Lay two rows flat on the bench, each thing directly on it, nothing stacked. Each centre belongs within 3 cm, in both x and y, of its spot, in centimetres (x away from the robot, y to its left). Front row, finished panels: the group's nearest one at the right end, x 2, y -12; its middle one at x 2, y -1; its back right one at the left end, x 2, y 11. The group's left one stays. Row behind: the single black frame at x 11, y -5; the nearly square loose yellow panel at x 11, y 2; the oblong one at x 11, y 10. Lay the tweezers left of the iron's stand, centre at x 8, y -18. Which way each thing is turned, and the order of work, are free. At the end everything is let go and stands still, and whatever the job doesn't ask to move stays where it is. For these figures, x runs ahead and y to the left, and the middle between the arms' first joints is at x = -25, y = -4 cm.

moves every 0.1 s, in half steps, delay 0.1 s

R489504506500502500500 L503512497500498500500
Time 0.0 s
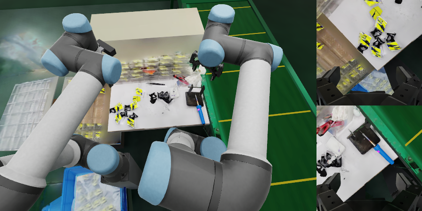C561 R550654377502600500579499439085 L436655369500600501579501438085

R477508512500506500500 L508522493500494500500
R451520526500512500500 L516550485500486500500
R432526537500516500500 L523572478500482500500
R407536550499522502500 L531600470498476499500
R395540555499526502500 L536614466497474501500
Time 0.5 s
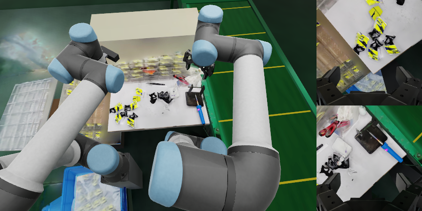C561 R540658382502600500574499433085 L439664366500600501584501445085

R381546562499530502500 L539628463497468501500
R375548566500530500500 L541634459497468501500
R375550566500530500500 L541636459498466499500
R376548564499530502500 L541634459498468499500
R387550560499528502500 L537630462500470500500
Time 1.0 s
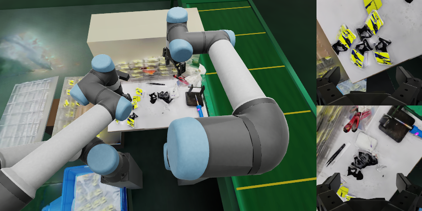C561 R514668397501600500557500418085 L449692359500600501595500467085

R394550555499526502500 L534626465497474501500
R416556543500520500500 L525616470497478501500
R430558534500516500500 L521610474497482501500
R458548520500510500500 L509580480499488502500
R478534510 L502556486499494502500
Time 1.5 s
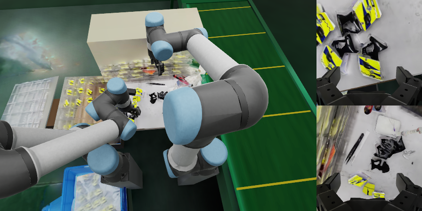C561 R494680408500600500542500409085 L456717353501600501599499485085

R495516502 L497524492
R496510498 L496514494
R497504497 L496506494
R499504497 L496504494
R499502497 L496504494
L497504497
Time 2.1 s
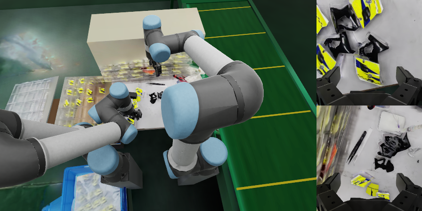C561 R492682409500600500541500409085 L456722352500600501599500487085

L496504498
L498502499
hold
hold
hold
L499506497500500500475
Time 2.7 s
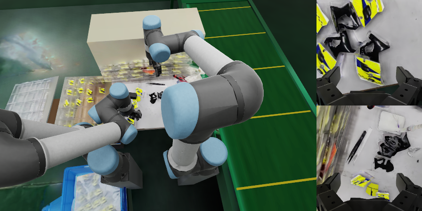C561 R492682408500600500541500409085 L456722352500600500599500487085

L499512497500498500475
L500522496500498500477
L499528497500496500493
L499528497
L500522500
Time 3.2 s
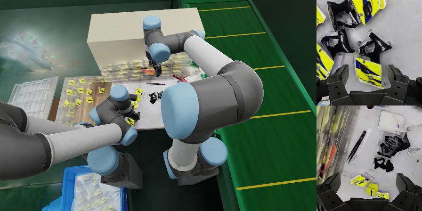C561 R492682408500600500541500409085 L456726351500600501599500488060

L500512500
L500506500
hold
hold
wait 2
L500500500498500499475
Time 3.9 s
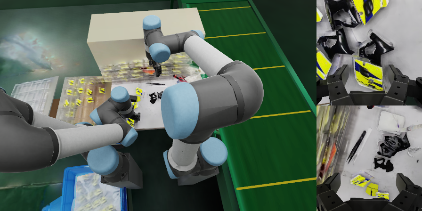C561 R492682408500600500541500409085 L456728351500600501599500489060

L500500500498500499475
L500500500500500500477
L502500501500500500492
L504496502500500500493
L504496502500500500493
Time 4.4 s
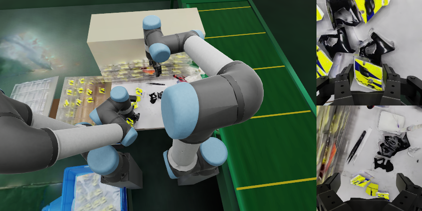C561 R492682408500600500541500409085 L455728351500600500599500489043

L500500500
L500500500
hold
L498496499
hold
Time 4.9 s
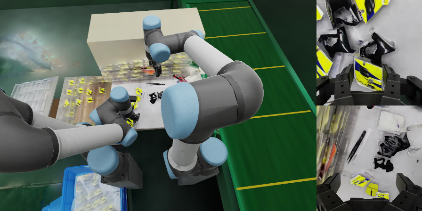C561 R492682408500600500541500409085 L455728351500600500599500489043

hold
hold
hold
L502490501500500500460
L502482501
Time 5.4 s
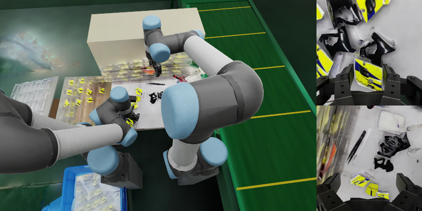C561 R492682408500600500541500409085 L455728350500600499599500489043

L504466502
L503458503
L526460505501504498490
L548468506501506498490
L584482510500510500490
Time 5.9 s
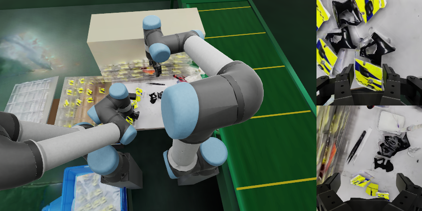C561 R492682408500600500541500409085 L457721351500600499599500488043

L605490511500514500490
L630498513500518500490
L641498514501520498490
L647498515501518498490
L648496513501520498490
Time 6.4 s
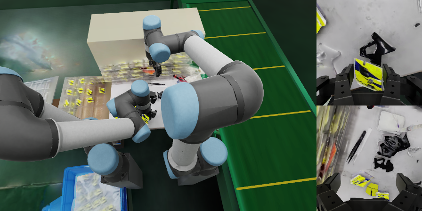C561 R492682408500600500541500409085 L482720353500600499597500476043

L636500512500518500490
L623504510500516500490
L591518509500512500490
L568528505501508498490
L534534502
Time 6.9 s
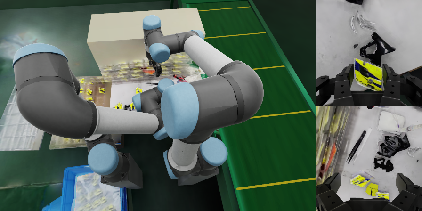C561 R492683408500600500541500409085 L508722355499600499593500464043

L517532501
L506522501
L503514499
L503506499
L501504498
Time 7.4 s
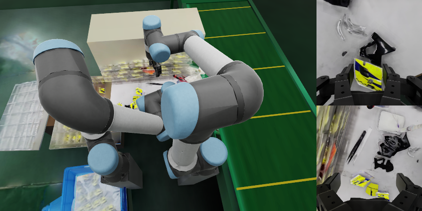C561 R492683408500600500541500409085 L511727356500600500593500463043

hold
hold
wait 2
L500502500500500500514
L500502500500500500511
L500500500500500500511
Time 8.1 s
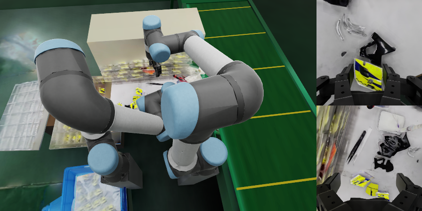C561 R492683408500600500541500409085 L511728356500600500593500463045

L498496499500500500506
L498480499
L500464500
L496448500
L490444502500502500500
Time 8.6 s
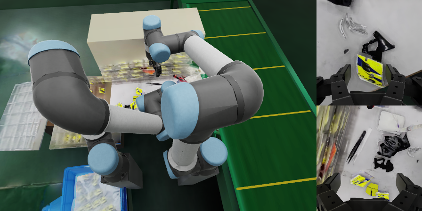C561 R492683408500600500541500409085 L510724355500600499593500463054

L468454503501504498500
L447468504501508498500
L417482504501510498500
L399490504500512500500
L379496504500512500500
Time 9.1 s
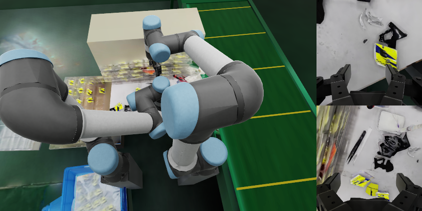C561 R492683408500600500541500409085 L499717355500600499591500459054

L369498504500514500500
L360498504501516498500
L355500504501516498500
L356502502502516501500
L359504501500516500500
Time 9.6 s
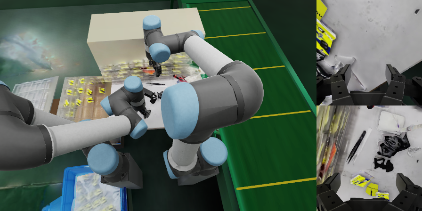C561 R492683408500600500541500409085 L469717356500600500586500448054

L370508500500514500500
L378514501500514500500
L401520501500510500500
L414524500500510500500
L445520499
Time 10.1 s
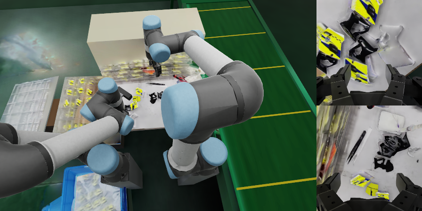C561 R492683408500600500541500409085 L442720356500600500579500439054

L465516499
L488508501
L493504501
hold
hold
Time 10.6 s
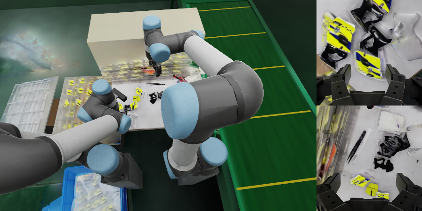C561 R492683408500600500541500409085 L436722356500600500578500438054

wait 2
L498506499
L498512499
L498522499
L500528500
L498528499
L498522499
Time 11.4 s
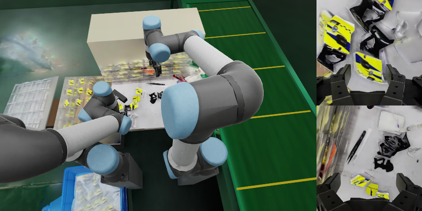C561 R492683408500600500541500409085 L436726356500600500578500438054

L498512499
L500506500
hold
hold
hold
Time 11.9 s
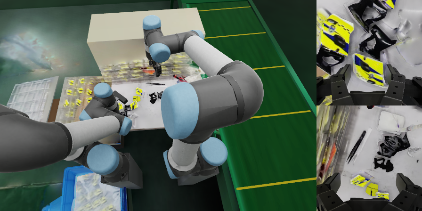C561 R492683408500600500541500409085 L436728356500600500578500438054

hold
L500500500500502500482
L500500500500500500482
L500500500500500500483
L501496498500500500491
L500498500500500500491
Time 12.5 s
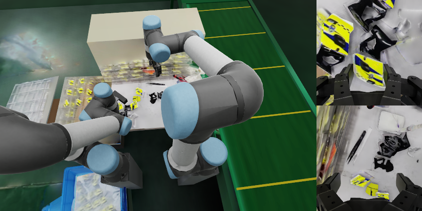C561 R492683408500600500541500409085 L436728356500600500578500438044

L500496500500500500491
hold
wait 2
L502490501
L502482501
L504468502
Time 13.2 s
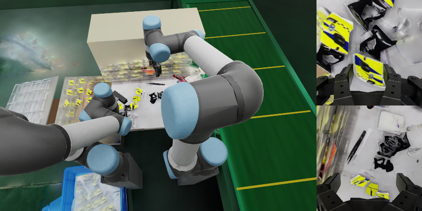C561 R492683408500600500541500409085 L435727356500600499578500438044

L505460504
L530460503503498499490
L553468500503496499490
L591484498502492501490
L610492495500488500490
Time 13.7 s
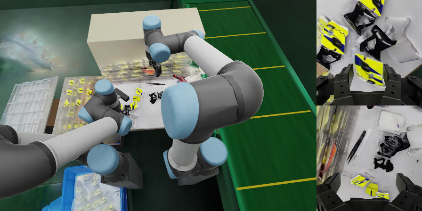C561 R492683408500600500541500409085 L441721355500600500579500439044

L635498494500486500490
L640496492501486498490
L638500491500486500490
L629502493501486498490
L601516496500490500490
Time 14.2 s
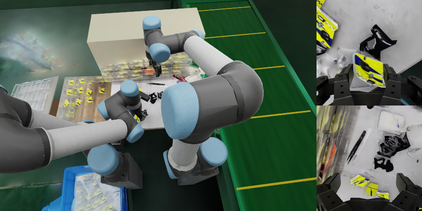C561 R492683408500600500541500409085 L470721353499600500585500448044

L577526496501494498490
L540534499
L522532501
L504522502
L501512498
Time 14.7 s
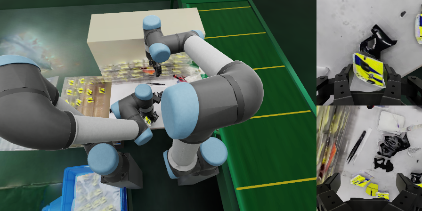C561 R492683408500600500541500409085 L482727353500600500587500451044

L501504498
L499504497
hold
hold
hold
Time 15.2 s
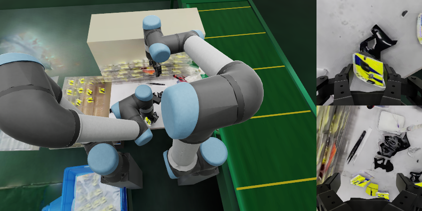C561 R492683408500600500541500409085 L482728353500600500587500451044

hold
L501502498500500500514
L500502500500498500511
L500498500500500500511
L500494500
L500476500
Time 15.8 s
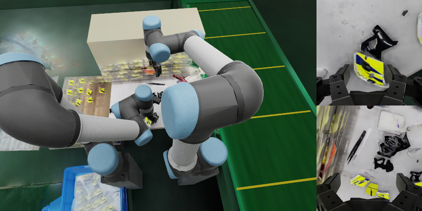C561 R492683408500600500541500409085 L482728352500600500588500452056

L502460501
L495446511500504500500
L486444520501508498500
L462458544501520498500
L442474559501530498500
